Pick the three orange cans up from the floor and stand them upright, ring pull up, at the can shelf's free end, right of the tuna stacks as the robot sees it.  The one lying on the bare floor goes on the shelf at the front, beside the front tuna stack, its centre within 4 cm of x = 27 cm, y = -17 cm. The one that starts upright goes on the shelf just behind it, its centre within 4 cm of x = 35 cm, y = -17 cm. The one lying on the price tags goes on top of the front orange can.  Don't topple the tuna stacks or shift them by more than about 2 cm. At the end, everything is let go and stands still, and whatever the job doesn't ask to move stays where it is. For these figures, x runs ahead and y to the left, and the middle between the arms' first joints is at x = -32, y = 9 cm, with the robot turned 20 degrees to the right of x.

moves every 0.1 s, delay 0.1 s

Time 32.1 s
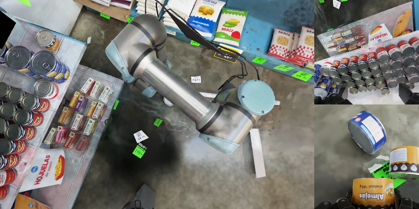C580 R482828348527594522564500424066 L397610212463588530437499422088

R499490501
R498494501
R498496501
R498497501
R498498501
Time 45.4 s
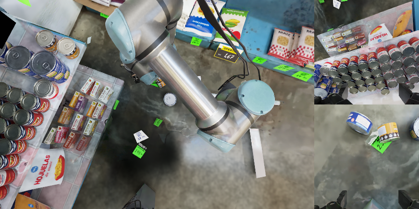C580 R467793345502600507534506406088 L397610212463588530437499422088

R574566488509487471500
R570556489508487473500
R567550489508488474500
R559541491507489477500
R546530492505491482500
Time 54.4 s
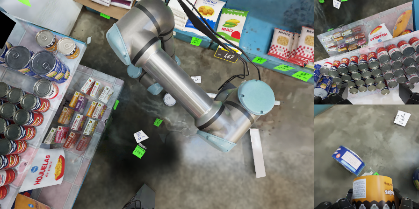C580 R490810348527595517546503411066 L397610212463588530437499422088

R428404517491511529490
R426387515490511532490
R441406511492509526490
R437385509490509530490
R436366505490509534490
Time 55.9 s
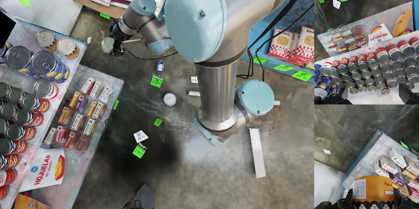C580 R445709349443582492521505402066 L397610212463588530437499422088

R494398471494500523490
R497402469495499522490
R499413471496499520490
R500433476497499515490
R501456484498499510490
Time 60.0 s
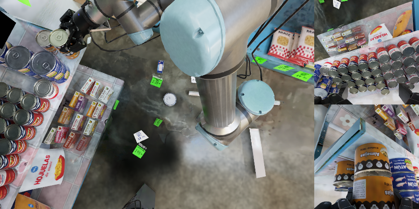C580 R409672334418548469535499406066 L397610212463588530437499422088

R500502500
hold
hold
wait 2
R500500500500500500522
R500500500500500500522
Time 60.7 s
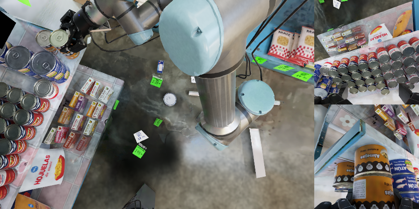C580 R409673334418548469535499406066 L397610212463588530437499422088

R500500500500500500522
R500500500500500500522
R500500500500500500522
R500500500500500500508
hold
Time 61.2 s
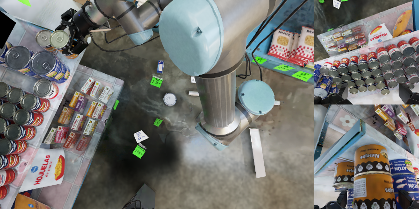C580 R409673334418548469535499406088 L397610212463588530437499422088

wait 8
R505497502
R510494503
R515492505
R518489506
R518488507
R518489506
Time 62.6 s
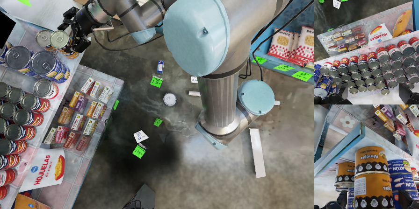C580 R412672335418548469535499406088 L397610212463588530437499422087

R517489506
R515490505
R514491505
R513492505
R510493504
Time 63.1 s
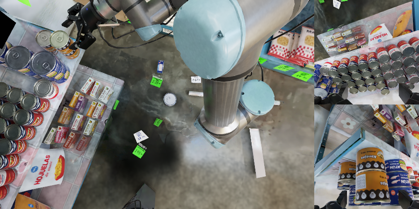C580 R417669337418548469535499406088 L397610212463588530437499422087

R507489503
R504484501
R502480501
R501477500
R500478501
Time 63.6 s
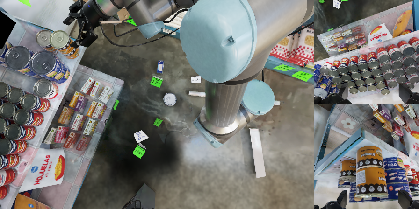C580 R419666337418548469535498406088 L397610212463588530437499422087

R500483501
R500489501
R500493501
R500496500
R500497500
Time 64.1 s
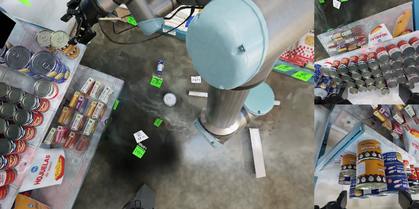C580 R419662337418548469535498406088 L397610212463588530437499422087

R500497500
R500498500
R500498500
hold
hold
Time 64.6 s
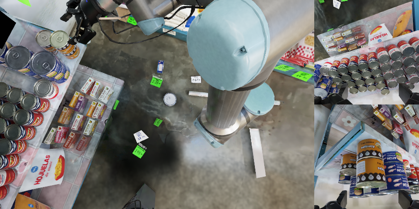C580 R419661337418548469535499406088 L397610212463588530437499422087

hold
hold
hold
hold
hold
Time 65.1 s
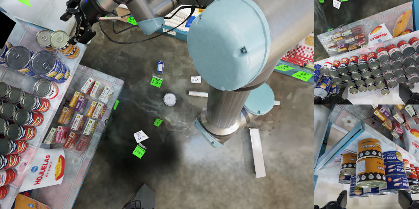C580 R419661337418548469535499406088 L397610212463588530437499422087

hold
hold
hold
hold
hold
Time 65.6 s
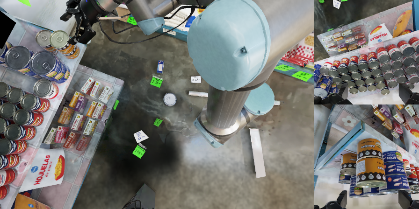C580 R419661337418548469535499406088 L397610212463588530437499422087

hold
hold
hold
hold
hold
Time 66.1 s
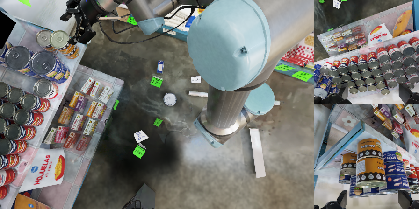C580 R419661337418548469535499406088 L397610212463588530437499422087

done
